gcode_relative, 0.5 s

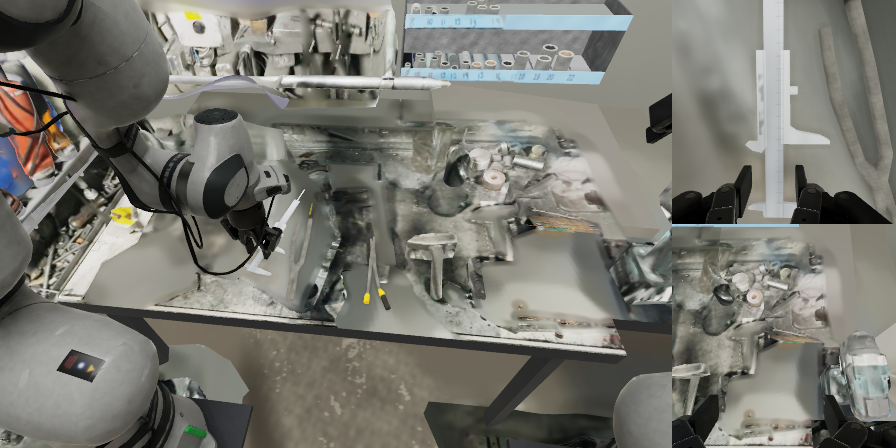R 355 -376 391, 48 1 -88, 0 -100 -1, 89. L 392 274 23, 0 0 -100, -26 -97 0, 40. Camera -103 2 704, 65 12 -75, 13 -99 -4

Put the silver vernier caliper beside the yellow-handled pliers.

T2 G91 G1 X-0.2 Y-0.2 Z-5.1 A0.0 B0.1 C0.0 S0.1
